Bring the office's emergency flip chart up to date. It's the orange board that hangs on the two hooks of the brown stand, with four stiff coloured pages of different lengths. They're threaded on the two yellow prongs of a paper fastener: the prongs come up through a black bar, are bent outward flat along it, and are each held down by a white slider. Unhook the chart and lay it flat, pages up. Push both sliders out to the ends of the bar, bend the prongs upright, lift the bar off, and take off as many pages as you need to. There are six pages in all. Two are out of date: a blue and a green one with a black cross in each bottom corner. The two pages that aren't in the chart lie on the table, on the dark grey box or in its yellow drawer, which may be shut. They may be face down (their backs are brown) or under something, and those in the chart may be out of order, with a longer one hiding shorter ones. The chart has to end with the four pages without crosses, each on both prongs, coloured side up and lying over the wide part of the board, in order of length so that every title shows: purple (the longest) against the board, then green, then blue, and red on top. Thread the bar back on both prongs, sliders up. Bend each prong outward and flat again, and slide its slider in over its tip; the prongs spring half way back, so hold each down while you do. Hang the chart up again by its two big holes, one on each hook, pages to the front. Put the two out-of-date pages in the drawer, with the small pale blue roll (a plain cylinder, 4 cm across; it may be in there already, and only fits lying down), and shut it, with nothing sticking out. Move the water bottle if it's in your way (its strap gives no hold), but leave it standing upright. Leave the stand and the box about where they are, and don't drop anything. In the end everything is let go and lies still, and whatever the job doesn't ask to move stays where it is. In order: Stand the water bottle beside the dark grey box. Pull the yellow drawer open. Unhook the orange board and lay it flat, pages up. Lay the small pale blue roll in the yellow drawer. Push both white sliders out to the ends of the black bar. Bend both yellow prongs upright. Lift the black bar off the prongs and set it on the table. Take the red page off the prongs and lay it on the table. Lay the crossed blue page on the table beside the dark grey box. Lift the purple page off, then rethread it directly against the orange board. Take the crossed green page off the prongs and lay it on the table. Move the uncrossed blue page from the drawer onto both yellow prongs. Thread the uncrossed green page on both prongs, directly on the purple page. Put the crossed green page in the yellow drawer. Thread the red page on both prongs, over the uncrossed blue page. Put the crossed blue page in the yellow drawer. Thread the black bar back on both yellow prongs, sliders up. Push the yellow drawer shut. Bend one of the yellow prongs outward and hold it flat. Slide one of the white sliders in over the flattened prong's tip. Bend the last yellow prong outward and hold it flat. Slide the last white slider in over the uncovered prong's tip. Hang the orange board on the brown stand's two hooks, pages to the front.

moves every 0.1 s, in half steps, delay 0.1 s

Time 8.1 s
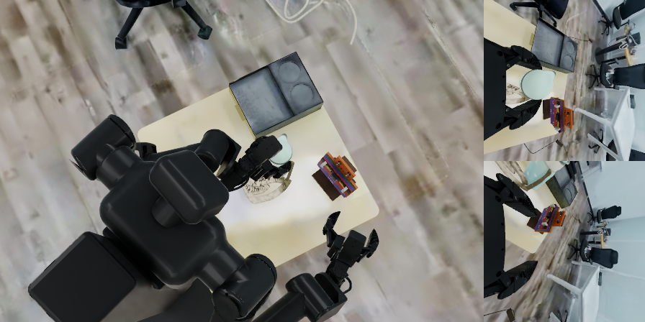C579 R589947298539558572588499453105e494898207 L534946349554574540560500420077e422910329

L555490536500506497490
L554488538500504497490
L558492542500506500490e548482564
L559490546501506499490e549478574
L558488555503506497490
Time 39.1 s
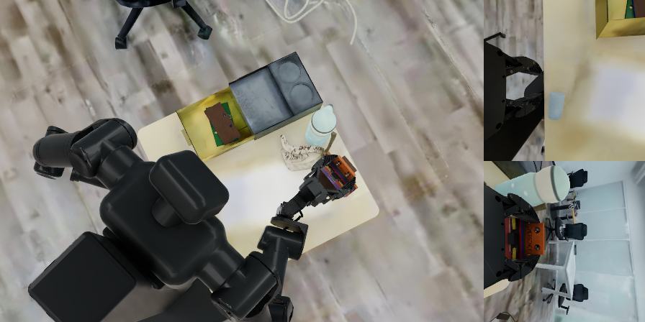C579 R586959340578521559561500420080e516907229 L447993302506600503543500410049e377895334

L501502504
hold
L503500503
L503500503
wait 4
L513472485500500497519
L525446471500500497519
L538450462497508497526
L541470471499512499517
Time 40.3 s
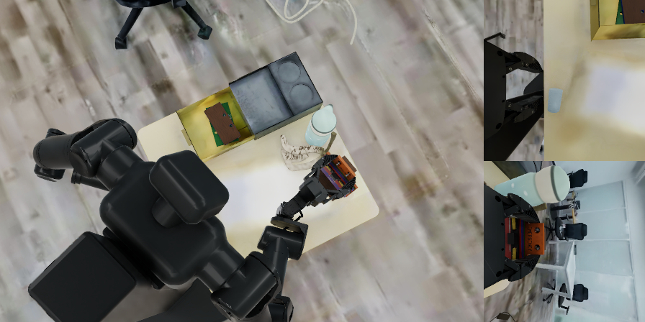C579 R586959340578521559561500420080e516907229 L450987300507600504542501409065e378896332

L537482485500512497511
L533490489500512497500
L526496493500510497500e516512479
L522498494500508497500e512508478
L514498495501506499500
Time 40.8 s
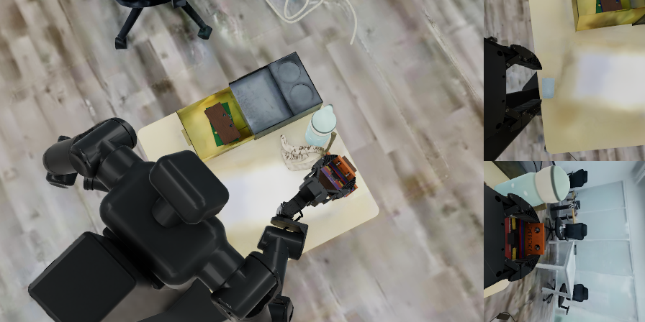C579 R586959340578521559561500420080e516907229 L459984296510599503533500405079e384900328

L513498496501506499500
L510498496
L509500498500504500500
L509500495499506499500
L510500496e506504483
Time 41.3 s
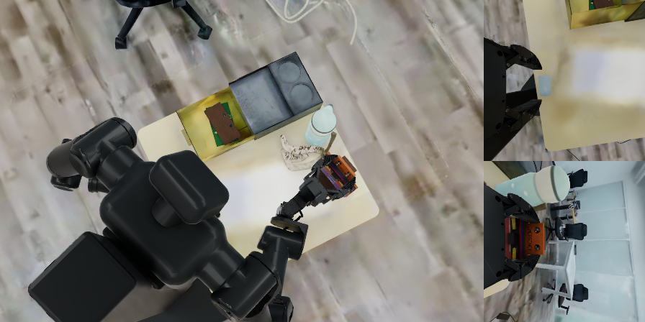C579 R586959340578521559561500420080e516907229 L462983296512599503528500404079e386901326

L506500497500504500500e502502479
L502498496
hold
hold
hold
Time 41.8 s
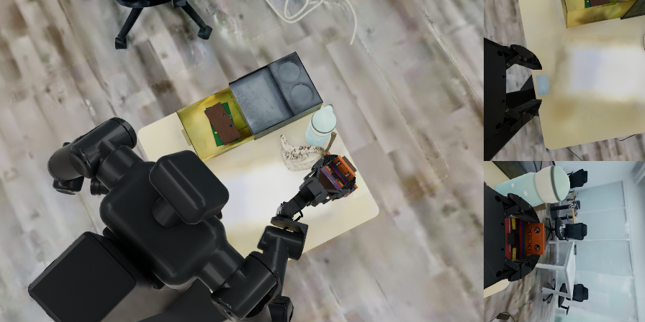C579 R586959340578521559561500420080e516907229 L464983296512599503527500404079e387902324

hold
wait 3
L500516500500496500500
L501530499500492500500
L500532497500492500500
L500520497
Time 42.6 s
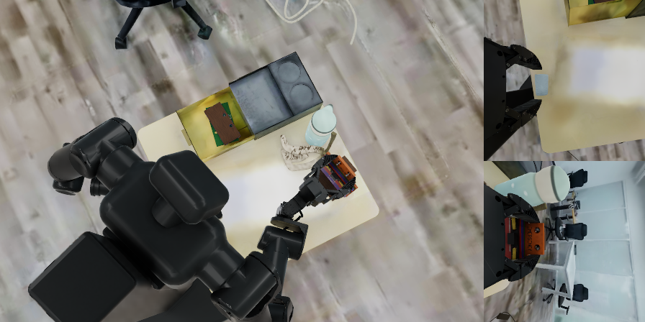C579 R586959340578521559561500420080e516907229 L464987295512599504530500405079e387902324

L500516500
L501518501
L503516503
L503514500
L504512502
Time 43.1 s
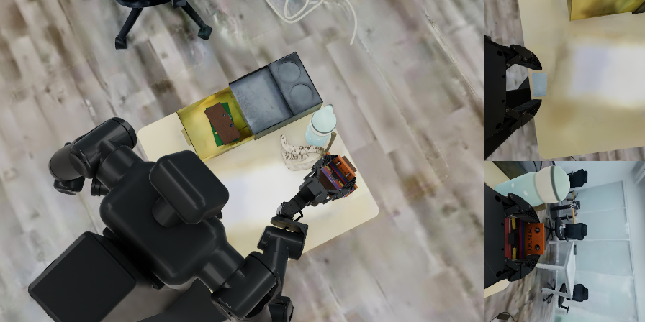C579 R586959340578521559561500420080e516907229 L464991295512599504531500405079e388902324

L501512501
L503512503
L503510500e503502492
L503506500500500500469e503502492
L499502499499500501469
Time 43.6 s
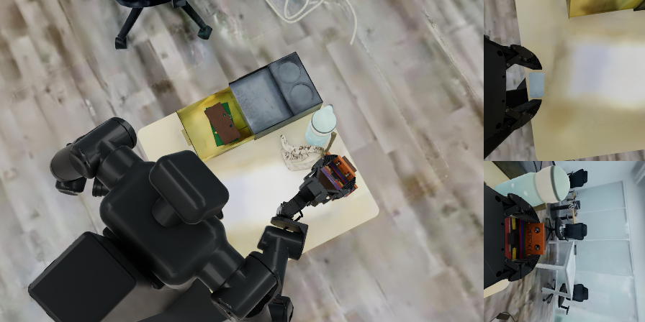C579 R586959340578521559561500420080e516907229 L464993295512599504531500405077e389903324

L499502501501500501476
L499502501500500500488
L497502500500500500488
L499502501500500500489
hold
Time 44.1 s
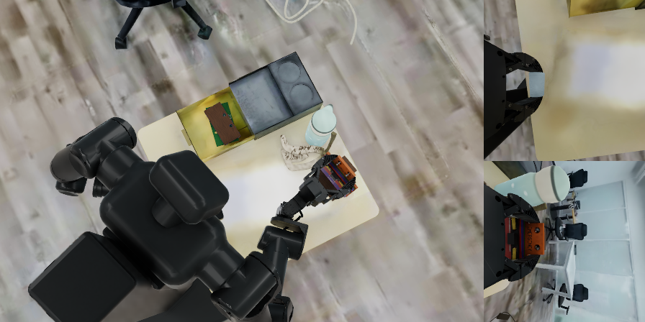C579 R586959340578521559561500420080e516907229 L464994295512599503531500405061e388902324

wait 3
R499494499 L494474511
R497488497 L488446525
R499486499 L489444524
R495484494 L484456536500496500490
R486486488 L475462547
R484488485 L473462560e464478511
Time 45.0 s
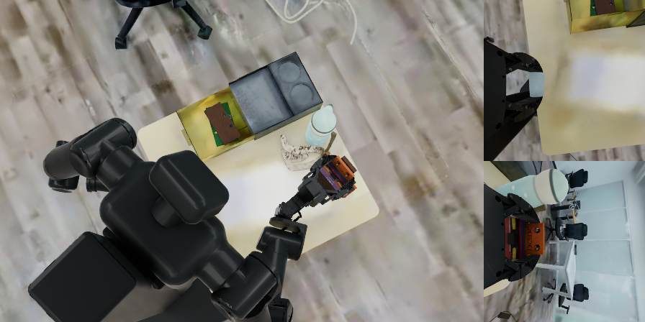C579 R584957339578521559560500420080e516906227 L461983302511599503532499405061e383900326

R481486485 L475462558501498499490e466476510
R478486482 L473464560501494499490
R475488482 L472466561
R484488488 L480474546
R476486492497492503490 L484480550501498501490
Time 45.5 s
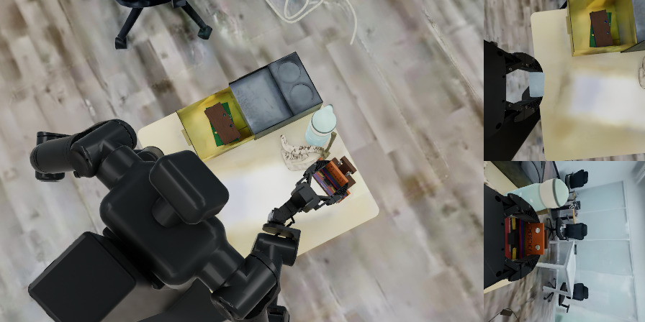C579 R578956334578522559560500420080e514904220 L454973317512599504535500406061e375893333

R465484491491486508490 L480480559
R465482491491488508490 L485484563503496500490
R465480497491488508490 L490492563
R462484497488484511490 L493496566500496500490
R466482499490484509490 L495498572
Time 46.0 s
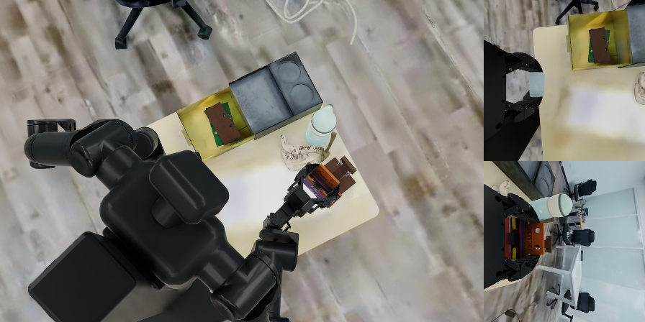C579 R570954332569533564568498427080e517900213 L451970330511599503537499407061e372889340

R465480497490484509490 L501500572503498500490
R462480497487482512490 L505500574501496499490e505484553
R463478498488484511490 L507500572e508484553
R465478500488484511490 L514502571
R461484495487482512490 L522506572501496501490
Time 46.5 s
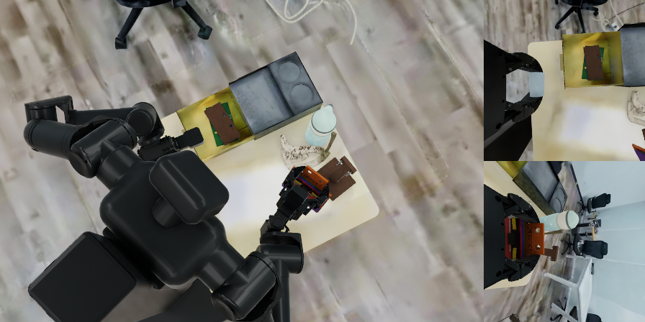C579 R559953331555549568578498438080e524895206 L451970347512599504539499408061e373886352

R468480497487484509490 L522506569
R473484500488486508490 L527506568e527500541
R476484503491486505490 L531508566501496499490e531498545
R476486500491486505490 L534510569
R483488502494490505490 L523508546
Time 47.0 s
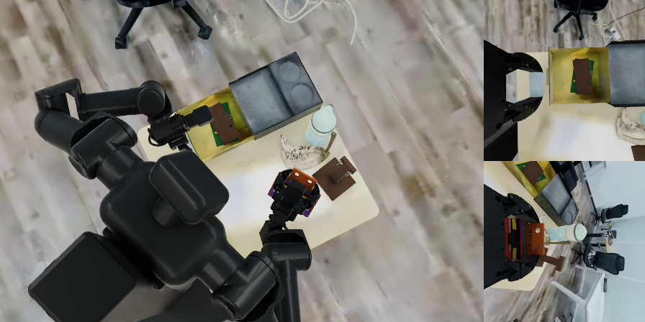C579 R550952329540563567586499450080e530891204 L458973363511599505542500409061e380887361

R486490502494492503490 L525508548500498500490
R482494501490490504490 L530512557e537500537
R477496502490488504490 L535512568501496499490e541496541
R472498502486484505490 L521506543
R458508495480480508490 L507500513
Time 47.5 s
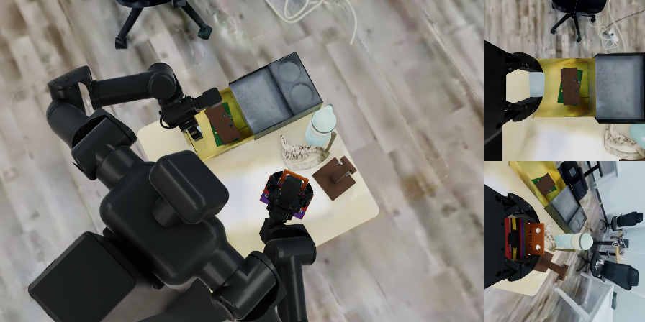C579 R542953328527573562592500460080e534892208 L465975378512599506544500410061e388887368

R453510499480478508490
R453514502480478508490 Le501488516
R456520502480480505490 Le501486518
R459524502479482503490
R453532499479480503490
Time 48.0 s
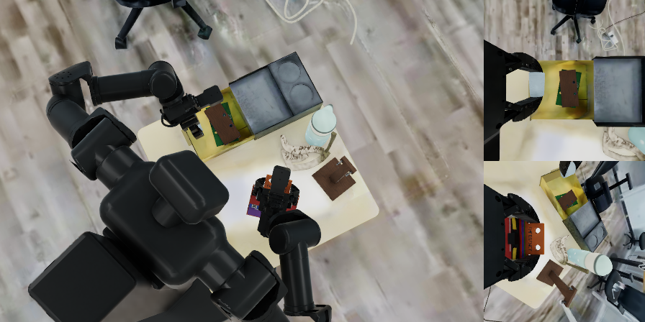C579 R530959326512586550597499477080e537896218 L465975377511599506544500410061e388886370

R453536502479478503490
R452544498476478500490
R452546501476480500490e512512573
R465534500484486501490e526500552 Le502492511
R472536499485484498490 Le502490511
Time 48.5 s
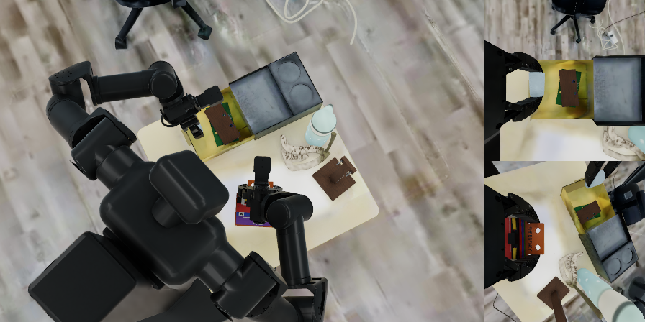C579 R517970324502595532600499496080e537901236 L465975377512599505544500410061e388885371

R462548494479482498490
R460538498483486499490
R463538498483486499490e514496560
R461548495477482499490e519490574
R475536496483484496490
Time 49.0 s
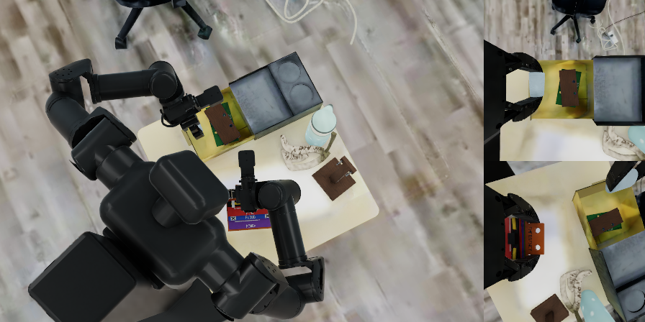C579 R508980323500599517600499509080e537902248 L465975377511599505544500410061e388884372

R476530498487486498490
R475534496486488499490
R470532497486488499490e506488557
R480524499489490500490e516482550
R497522500494492497490
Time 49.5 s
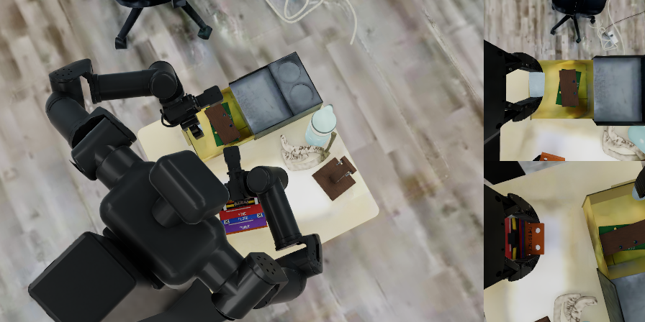C579 R500989322499600503598500520080e537901261 L465975377511599505544500410061e388884372

R499520501
R494516500
R494512500499500501490e519484521
R497510500e523480525
R510512499497496497490
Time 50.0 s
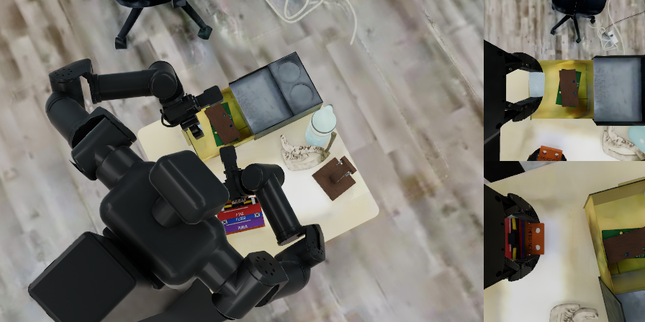C579 R498993322499600502598501522080e539899266 L465975377511599505544500410061e388884372

R507512496
R499510501
R496508501 Le502494509
Re509492510 Le502494509
Re511492509
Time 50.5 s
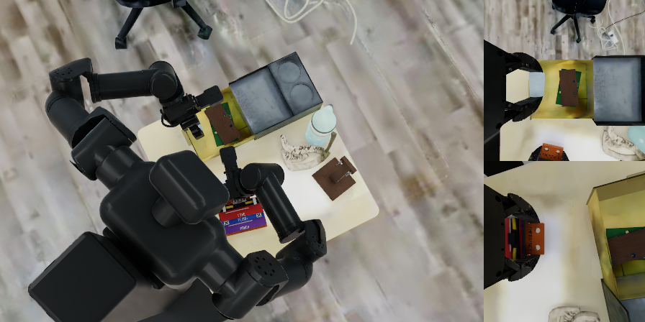C579 R498996321499600500597501523080e540898269 L465975377511599505544500410061e388883372

R506500500
R506500500
hold
hold
hold
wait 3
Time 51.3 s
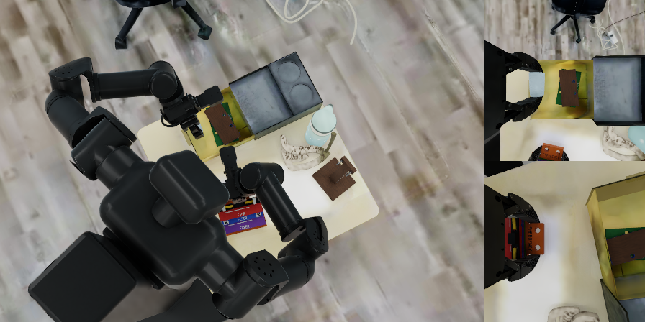C579 R499996322500600500597500523080e541897270 L465975377511599505544500410061e388883373

hold
R499504499
R500510500
R501514499
R500514500
R497512503
R497512503
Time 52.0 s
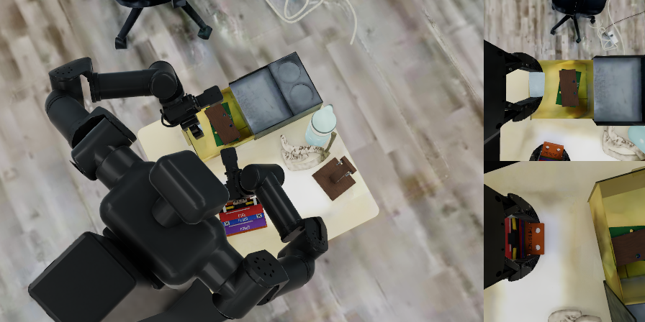C579 R500998321500600500597500523080e541897270 L465975377511599505544500410061e388883373

R499518499
R500500500
R500500500
R501506501
R496500501
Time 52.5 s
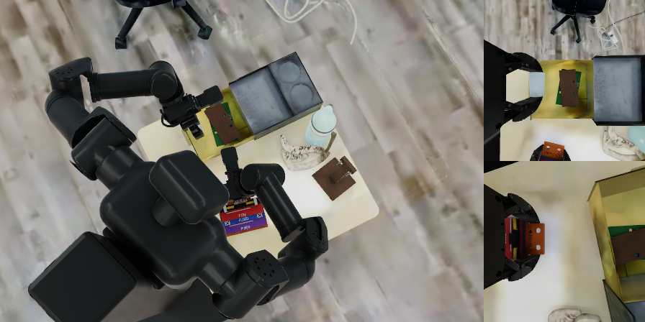C579 R500998321500600500597500523080e541897270 L465975377511599505544500410061e388883373

R496500501
R496500501
R496500501 L500524500
R497500503 L500542500
R497500503 L497544497
L497526497
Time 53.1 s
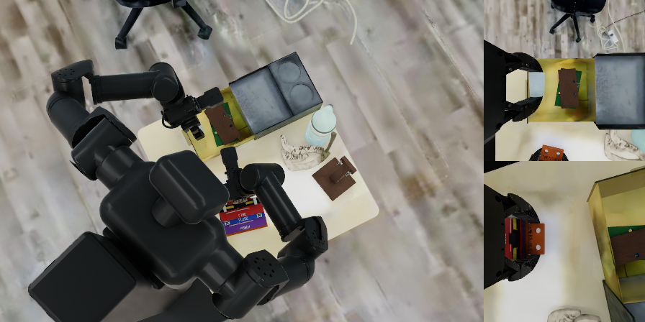C579 R500998322500600500597500523080e541897270 L465980377512599506544500410061e389885372

L499520499
L499522501
L499522501
L500518500
L500516500
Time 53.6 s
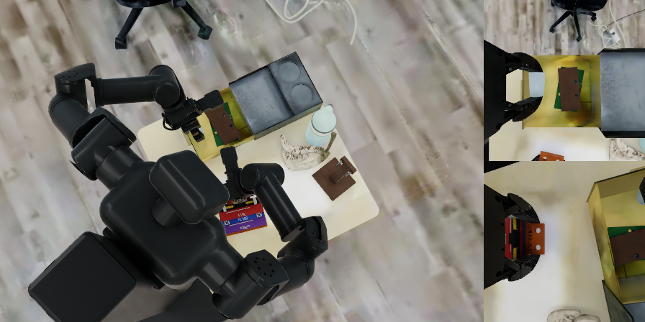C579 R500998322500600500597500523080e541897270 L465986377512599505544500410061e390887371

L499514499
L500512500
L500512500
L499512501
L499510501
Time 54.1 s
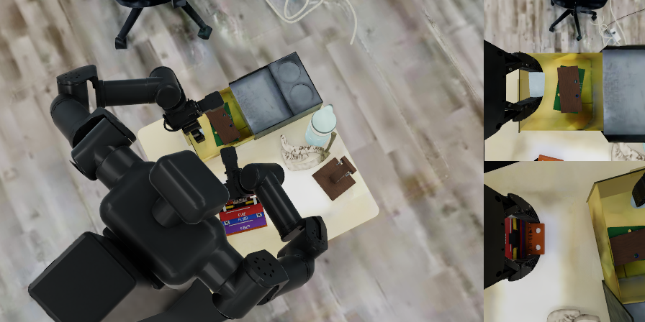C579 R500998322500600500597500523080e541897270 L465989377512599505544500410061e391887370

L500504500
hold
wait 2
L500506500
L500510500
L499510499
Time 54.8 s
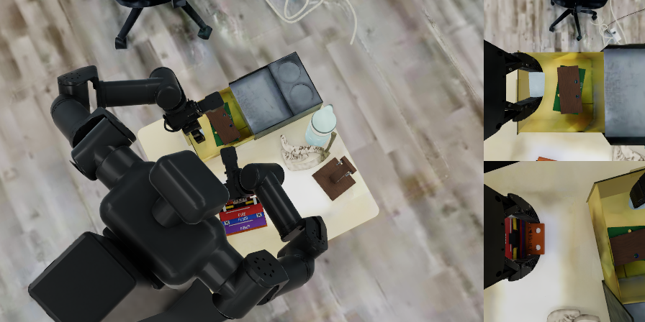C579 R500998322500600500597500523080e541897270 L465990377512599505544500410061e391888370

L500510500
L500512500
L499510501
L497510500
L499512501
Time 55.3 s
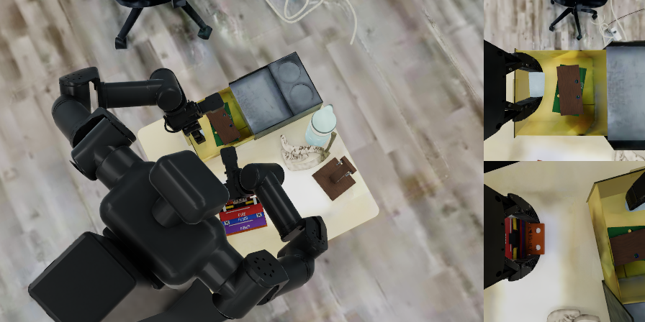C579 R500998322500600500597500523080e541897270 L465992377512599505544500410061e392889370

L500500500
L500500500
L500500500
L496500498
L494498497
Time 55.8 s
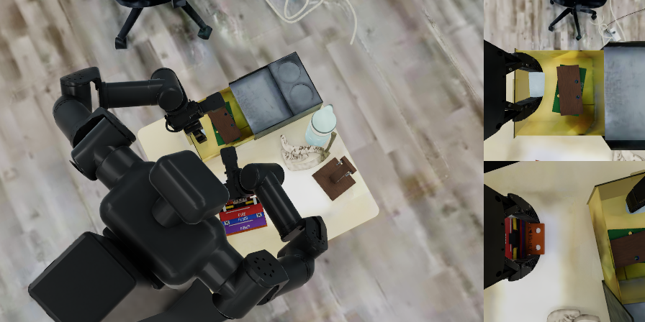C579 R500998322500600500597500523080e541897270 L466992378512599506544500410061e393889370

L494500497
L496502498
L496502498
R500500500500498500514 L496502498500500500518
R500500500500498500513 L496502498500500500518
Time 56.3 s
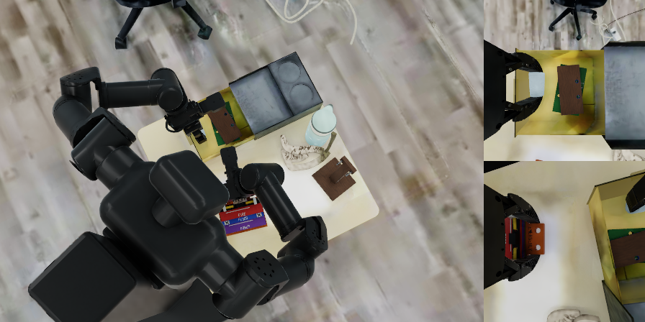C579 R500998322500600500597500523080e541897270 L466992378512599505544500410062e393889370

R500498500500500500510 L497500500500500500514
L497500500500500500506
hold
R504500499
R504500499
R504500499
R504472499 L499452501
R504442499 L499404501
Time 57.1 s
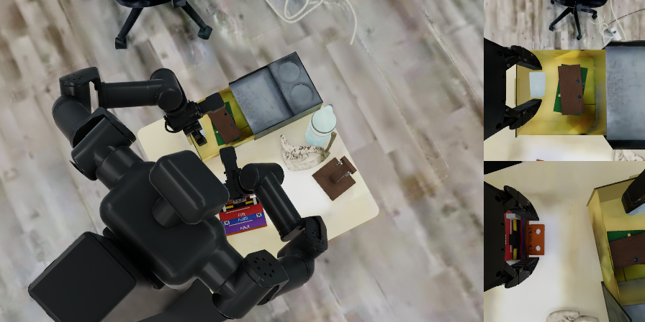C579 R499997322500600500597500524092e541897270 L465990377512599505544499410077e392888370

R505442493501500501487 L494408503500512503500
R509454481501500501487 L486434494498522504500
R511474474500500500475e529486481 L487462495500520506500
R507486480500500500481e526486490 L492482500500514506500
R511492485500498497488 L493494495498512504500
